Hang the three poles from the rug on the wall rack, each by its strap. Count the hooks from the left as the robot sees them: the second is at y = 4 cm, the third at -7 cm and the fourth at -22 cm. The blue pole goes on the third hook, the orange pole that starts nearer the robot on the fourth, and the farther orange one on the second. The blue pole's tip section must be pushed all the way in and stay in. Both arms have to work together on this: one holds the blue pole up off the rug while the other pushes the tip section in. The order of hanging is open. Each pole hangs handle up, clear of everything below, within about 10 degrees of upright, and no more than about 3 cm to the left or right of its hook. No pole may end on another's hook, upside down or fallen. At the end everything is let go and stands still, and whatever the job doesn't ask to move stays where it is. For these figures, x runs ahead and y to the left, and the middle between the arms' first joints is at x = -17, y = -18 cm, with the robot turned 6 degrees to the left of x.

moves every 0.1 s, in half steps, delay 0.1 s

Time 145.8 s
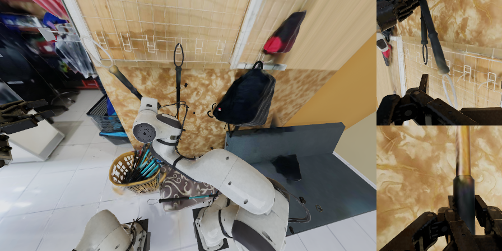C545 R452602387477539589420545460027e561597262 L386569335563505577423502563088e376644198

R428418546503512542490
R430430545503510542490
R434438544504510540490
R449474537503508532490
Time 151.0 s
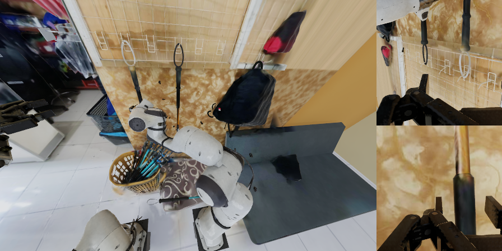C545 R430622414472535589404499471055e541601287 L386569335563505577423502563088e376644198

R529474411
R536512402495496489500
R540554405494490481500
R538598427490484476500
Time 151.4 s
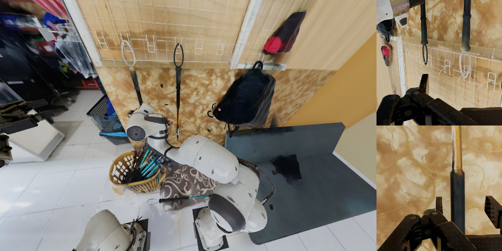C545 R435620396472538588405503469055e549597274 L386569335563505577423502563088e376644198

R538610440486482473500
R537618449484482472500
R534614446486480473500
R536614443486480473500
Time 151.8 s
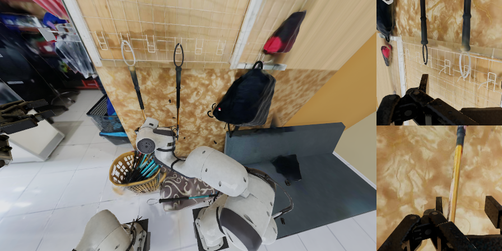C545 R443643383470551580412518456055e556596266 L386569335563505577423502563088e376644198

R539616444486482473500
R537612445486482473500
R535614446486482473500
R537612445486482473500
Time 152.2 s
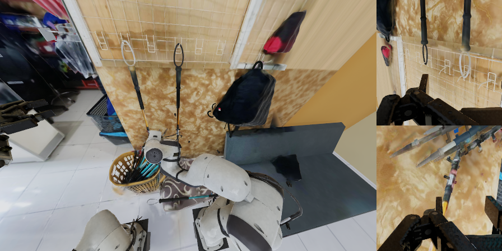C545 R452671370472566569426531441055e560596263 L386569335563505577423502563088e376644198

R535612446486482473500
R538612447486482473496
R541612448486482473500
R539612449484482474500
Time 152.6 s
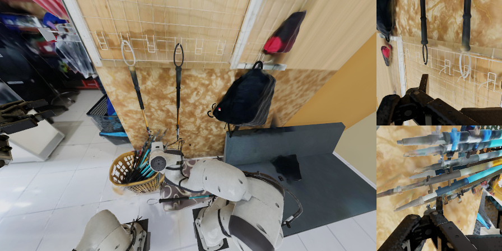C545 R459692360478577560440538430053e560596263 L386569335563505577423502563088e376644198

R539612449483482475500
R542612451483482477500
R544612451483482477500
R547612452483484477500
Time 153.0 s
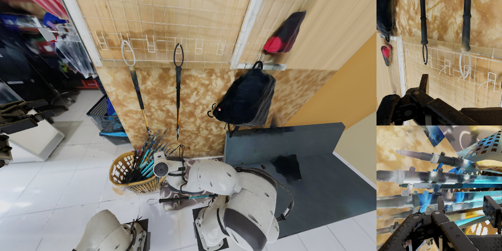C545 R468716350486587548457539418051e556596268 L386569335563505577423502563088e376644198

R546610454482484477500
R546610456482484477500
R551610456482484477500
R551608456482484477500
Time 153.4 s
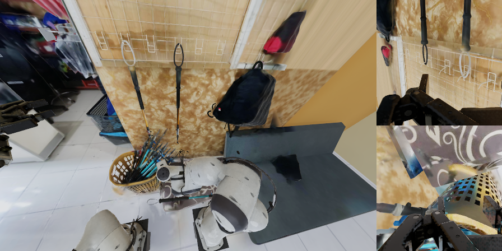C545 R480743338499594533476532409051e547598279 L386569335563505577423502563088e376644198

R551608456480484478500
R552608458480486478500
R552610458481486480500
R550610459481486480500
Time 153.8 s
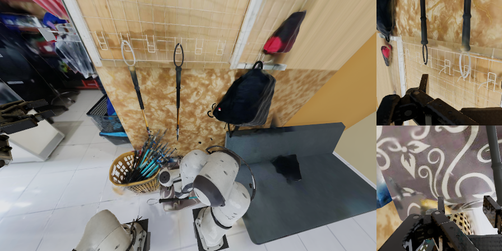C545 R491763330511597521489522403051e536604292 L386569335563505577423502563088e376644198

R550610459480486478500
R549608457480484478500
R549608457480484478500
R547600462483486481500
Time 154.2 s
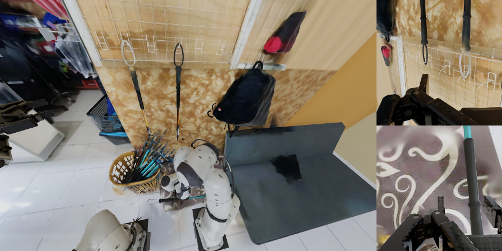C545 R502786320526596508502508400051e522617308 L386569335563505577423502563088e376644198

R540592467486488482500
R527562477490492487500
R515540485492494492500
R505512496
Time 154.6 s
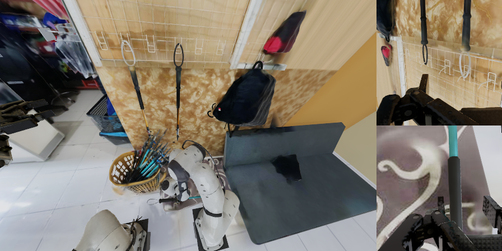C545 R510803314536593501510497400051e512632317 L386569335563505577423502563088e376644198

R503502497
hold
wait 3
R513524499
R523548499
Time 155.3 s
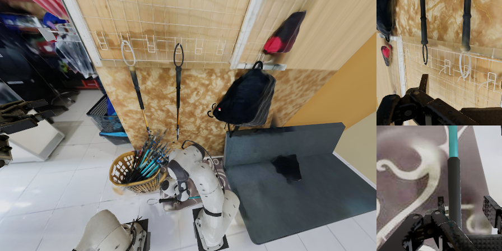C545 R511804313537593500511496401051e510637319 L386569335563505577423502563088e376644198

R536586502
R541606504
R537600506
R529586503
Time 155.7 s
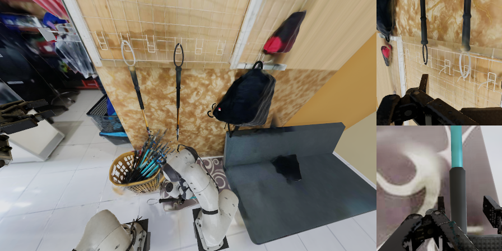C545 R519821313537593500510496401051e504650321 L386569335563505577423502563088e376644198

R513548505501500502460
R507526501500500500460
R501506502500500500460
R500502500500500500462
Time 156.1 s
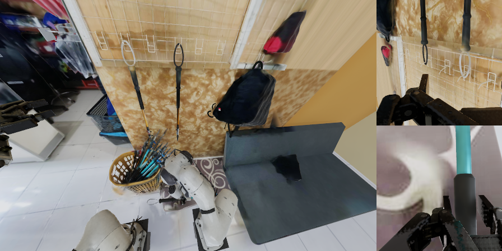C545 R522830314537593500510496401033e499662322 L386569335563505577423502563088e376644198

R501502497500500500472
R501502497500500500474
R501502497500500500474
R501502497500500500474
hold
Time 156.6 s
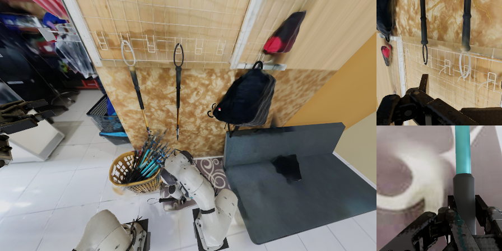C545 R522830314537593500510496401027e499662322 L386569335563505577423502563088e376644198

hold
hold
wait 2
R495492498 L503510503
R488482497501498502490 L509520505501504502500
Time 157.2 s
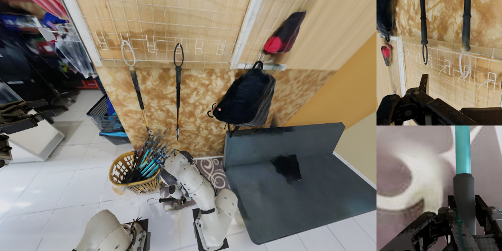C545 R522830314537593500510496401027e499660321 L387570335563505577423502563088e375644198

R469454494504498505490 L518544512499510503500
R455432496508498508490 L523558518497514503500
R447410494508498509490 L529572522498518505495
R447406494508498508490 L532576523496518506495
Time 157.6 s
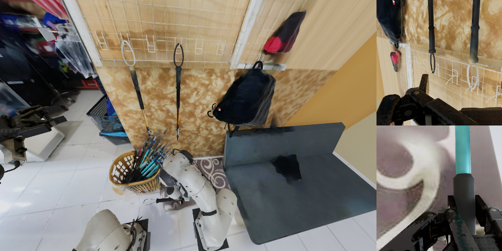C545 R513819312531595504512500401027e500649316 L392581339570508571429501570088e372647199

R446400495510498509490 L533578521496518506493
R444396496515498509490 L531576522496516506500
R442390497518500512490 L531578522497518503495
R441386499521504513490 L531580522498518505500
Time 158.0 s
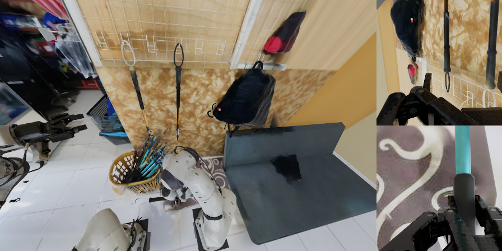C545 R502801311524596511513508401027e506631307 L398596343578513562438501578081e368651202

R442380503522506515490 L532578523498518505495e486504519
R447376503523506514490 L532576523496518506500e489494520
R449376507522506515490 L530576524494518507500
R452376510522508515490 L530576524496518506500
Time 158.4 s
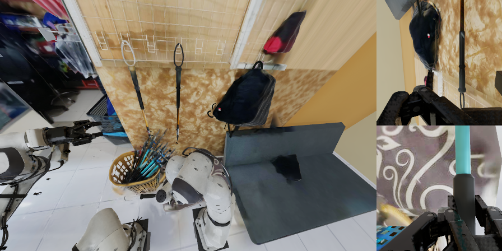C545 R488777311513596525507524403027e520611292 L406613347585517550449501586076e365653207

R457376516520510515490 L531576526497518503495
R460376517520510517490 L530580524495518504495
R463376520520512517490 L529578522496518506494
R469376524519512518490 L529576522497516508500
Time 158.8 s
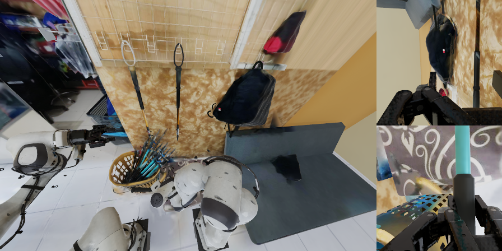C545 R477751314502592538495538408027e542599277 L413629352590521537461502592070e360654214

R471374530516514517490 L530578524496516506500
R475374533517516519490 L530578524496518506500
R478374535515518520490 L528580525496518506495
R478374535515518520490 L527578528496518506495
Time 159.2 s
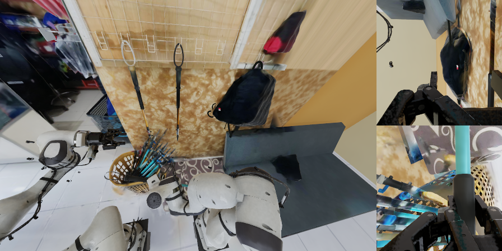C545 R469721321492586551476548416027e564597264 L421648358594527523475504597067e356654225

R481372541513518520490 L528578525496518506494
R481374543514516522490 L527578523496518506500
R485376546512518523490 L528578525496518506500
R487376547511518521490 L527578528496518506500
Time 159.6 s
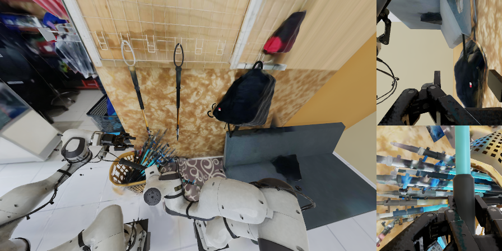C545 R464698329485580559459549423027e576599257 L428663362595530511487505599061e354655235

R486376548509518522490 L526574526496518506495
R489376550508518525490 L524572525496516506495
R492378553508518525490 L517558519498514505495
R492378553507518525490 L513548514498510505500
